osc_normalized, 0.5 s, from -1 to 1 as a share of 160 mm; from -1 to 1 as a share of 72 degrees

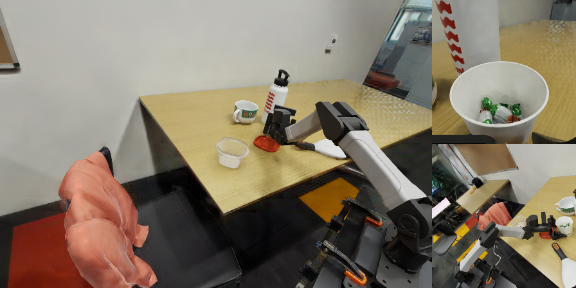R 518 -435 24, 35 -91 -21, -93 -36 0, 74. Camera 173 519 534, 49 -68 -55, -74 -65 14

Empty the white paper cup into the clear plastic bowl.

[0.045, -0.078, -0.002, -0.014, 0.012, -0.034, -1.00]
